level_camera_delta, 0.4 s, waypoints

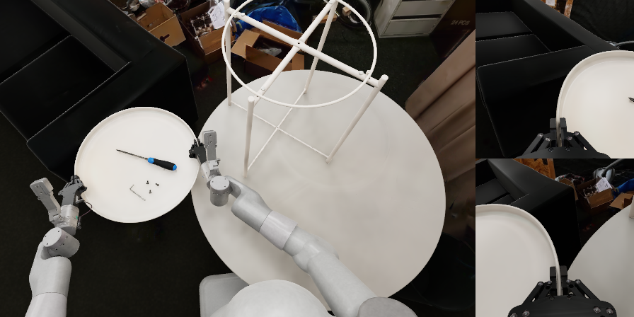R -150 1006 492, -36 37 85, 93 21 31, 6. L -567 1000 348, -23 37 90, 93 -18 31, 5. Camera 1113, 0 92 39, 100 0 0

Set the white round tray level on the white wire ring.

R480402520501511499494 L467402565502511499495
